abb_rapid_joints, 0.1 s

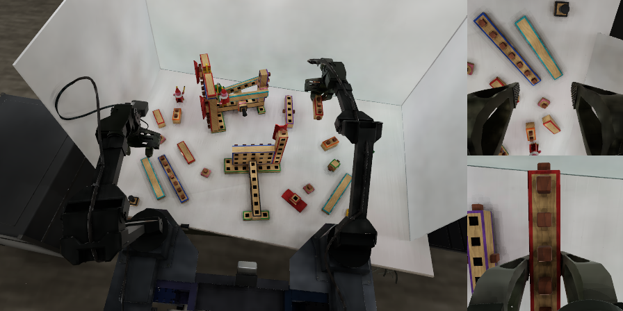R joints 0 53 -44 0 67 2, 619 -272 103, 23 0 -97, -4 -100 0, 31. L joints 10 -25 40 6 72 8, 222 353 241, 4 12 -99, 0 99 12, 55. Camera -197 31 996, 50 3 -87, 7 -100 1
T_ROB_R: MoveAbsJ [0.4,52.6,-44.3,-0.2,67.4,2.4], vmax, fine, tool0;
T_ROB_R: g_MoveTo 31.4;
T_ROB_L: MoveAbsJ [10.2,-25.1,40.0,6.0,71.6,8.2], vmax, fine, tool0;
T_ROB_L: g_MoveTo 54.9;

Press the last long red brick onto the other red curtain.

T_ROB_R: MoveAbsJ [0.3,49.4,-47.5,0.3,70.6,1.9], vmax, fine, tool0;
T_ROB_R: g_MoveTo 0.0;
T_ROB_L: MoveAbsJ [8.3,-24.4,39.2,7.1,72.2,9.7], vmax, fine, tool0;
T_ROB_L: g_MoveTo 55.1;
